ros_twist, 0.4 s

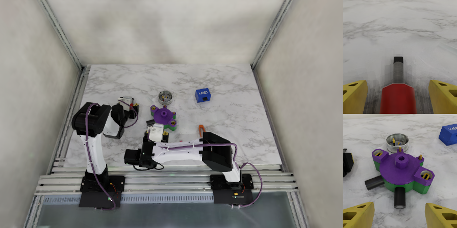R 199 43 142, 89 -13 -43, -15 -99 0, 51. L 440 216 22, 92 -19 -35, -20 -98 0, 60. Camera -171 -4 943, 51 -2 -86, -1 -100 1

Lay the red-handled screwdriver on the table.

right_twist: {linear: {x: 0.000, y: 0.000, z: 0.000}, angular: {x: 0.00, y: 0.00, z: 0.00}}
right_gripper: {position: 0.052}
left_twist: {linear: {x: -0.048, y: 0.010, z: 0.107}, angular: {x: 0.00, y: 0.01, z: 0.00}}
left_gripper: {position: 0.060}
